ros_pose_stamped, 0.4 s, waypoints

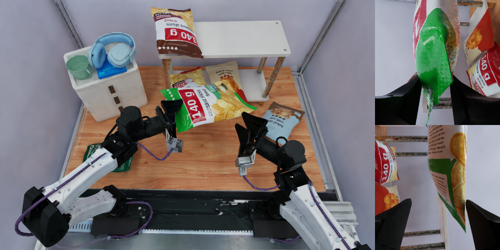R 237 -146 292, 54 83 11, -9 -7 99, 83. L 273 53 324, 43 -90 -7, -11 2 -99, 41. Camera -166 13 953, 51 2 -86, 2 -100 -2
right_pose: {position: {x: 0.2366, y: -0.1461, z: 0.2920}, orientation: {x: 0.177, y: 0.645, z: 0.709, w: 0.226}}
right_gripper: {position: 0.0829}
left_pose: {position: {x: 0.2733, y: 0.0528, z: 0.3237}, orientation: {x: -0.195, y: 0.703, z: -0.673, w: 0.122}}
left_gripper: {position: 0.0414}

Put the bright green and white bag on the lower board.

right_pose: {position: {x: 0.2492, y: -0.1333, z: 0.3052}, orientation: {x: 0.175, y: 0.644, z: 0.710, w: 0.225}}
right_gripper: {position: 0.0832}
left_pose: {position: {x: 0.2733, y: 0.0528, z: 0.3237}, orientation: {x: -0.195, y: 0.705, z: -0.671, w: 0.119}}
left_gripper: {position: 0.0373}
